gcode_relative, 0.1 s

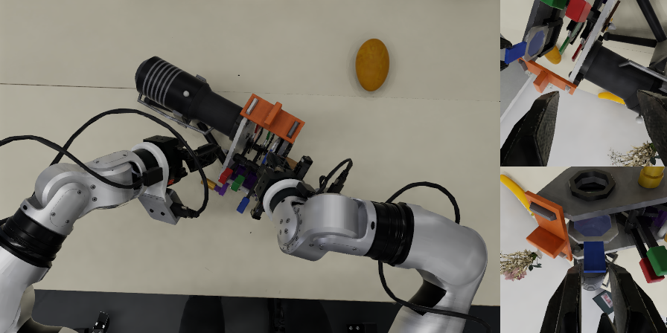R 314 -9 208, 68 22 -70, -72 40 -57, 16. L 333 95 211, 48 -51 -71, 25 86 -45, 59. Camera 144 13 840, 25 1 -97, 3 -100 0

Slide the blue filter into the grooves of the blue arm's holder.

T1 G91 G1 X2.6 Y-1.3 Z-3.8 A0.0 B0.0 C0.0 S0.0
T2 G91 G1 X0.0 Y0.0 Z0.0 A0.0 B0.0 C0.0 S59.6
